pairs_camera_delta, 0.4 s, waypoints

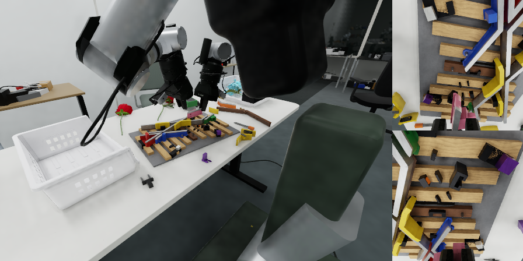R 27 -100 828, -22 93 30, 64 37 -67, 9. L -55 -108 737, 17 77 62, -71 -34 62, 19. Camera 447, 0 -88 -48

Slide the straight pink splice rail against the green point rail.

R: position x=+29 y=-2 z=+25 rotation rx=+0.2 ry=+5.3 rz=+2.3 grip=-9 | L: position x=+1 y=+0 z=+0 rotation rx=-0.1 ry=-0.1 rz=-0.3 grip=+1
